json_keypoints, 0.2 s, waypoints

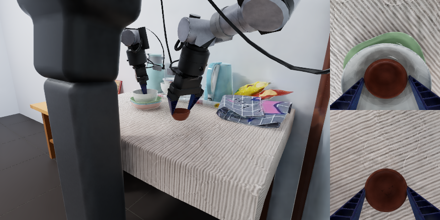R 238 -156 69, 14 38 -92, 94 -35 0, 73. L 369 138 60, 18 -15 -97, -64 -77 0, 80. Camera -359 -537 294, 76 58 -30, 61 -80 0
{"right": {"points": [221.5, -201.0, 179.4, 194.8, -139.7, 69.5, 281.6, -172.2, 69.3]}, "left": {"points": [346.7, 156.5, 176.8, 336.6, 100.2, 60.2, 400.5, 176.7, 60.3]}}

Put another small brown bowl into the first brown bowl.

{"right": {"points": [236.0, -171.1, 208.4, 229.0, -116.5, 98.6, 277.7, -134.5, 98.9]}, "left": {"points": [345.4, 156.7, 185.3, 332.1, 97.2, 68.5, 401.7, 180.6, 68.7]}}
